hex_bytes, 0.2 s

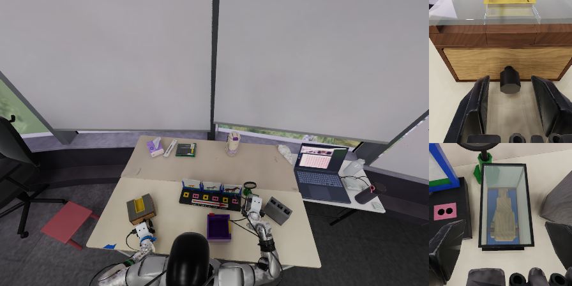R 237 919 366, 19 70 69, 96 0 -28, 80. L -352 994 306, -41 35 84, 90 0 43, 41. Camera 1019, 2 74 67, 100 -3 0

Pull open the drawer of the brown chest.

8008008008008008000008048077FD8037F67F8FFF
